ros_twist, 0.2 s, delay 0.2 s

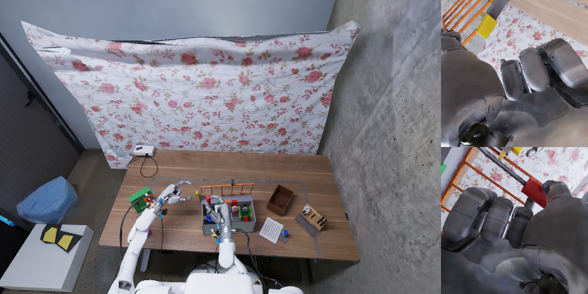R 451 74 302, 58 81 -9, -81 58 5, 20, tips -50 -146 232, -48 -173 232, -22 -137 133, -3 -139 130, 16 -145 125. L 527 184 249, 9 -93 -34, 100 10 0, 72, tips -85 123 222, -85 208 221, -35 144 124, -15 144 123, 4 153 118. Camera -81 -19 1332, 65 3 -76, 3 -100 -2

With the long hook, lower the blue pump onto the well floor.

right_twist: {linear: {x: 0.024, y: 0.027, z: -0.096}, angular: {x: -0.26, y: 0.19, z: -0.01}}
right_gripper: {position: 0.000}
right_thumb: {thumb_x: 0.000, thumb_y: 0.000, thumb_z: 0.000}
right_index: {index_x: 0.000, index_y: 0.000, index_z: 0.000}
right_middle: {middle_x: 0.000, middle_y: 0.000, middle_z: 0.000}
right_ring: {ring_x: 0.000, ring_y: 0.000, ring_z: 0.000}
right_little: {little_x: 0.000, little_y: 0.000, little_z: 0.000}
left_twist: {linear: {x: 0.000, y: 0.000, z: 0.000}, angular: {x: 0.00, y: 0.00, z: 0.00}}
left_gripper: {position: 0.075}
left_thumb: {thumb_x: 0.000, thumb_y: 0.000, thumb_z: 0.000}
left_index: {index_x: 0.000, index_y: 0.000, index_z: 0.000}
left_middle: {middle_x: 0.000, middle_y: 0.000, middle_z: 0.000}
left_ring: {ring_x: 0.000, ring_y: 0.000, ring_z: 0.000}
left_little: {little_x: 0.000, little_y: 0.000, little_z: 0.000}
